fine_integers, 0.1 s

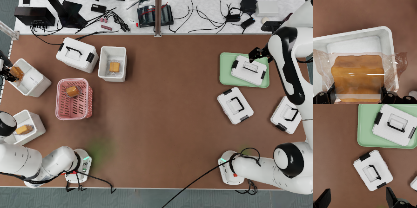R 528 -516 477, -7 -1 -100, 0 -100 1, 89. L 533 909 225, 4 -3 -100, -73 -68 -1, 68. Camera 142 -3 1302, 19 0 -98, 1 -100 0
52814,-51564,47723,31261,27,-1130,8868,53341,90904,22528,28694,-12513,700,6805

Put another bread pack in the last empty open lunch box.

52813,-51570,47724,31260,26,-1130,8880,54376,92430,21239,29261,-11237,261,6734
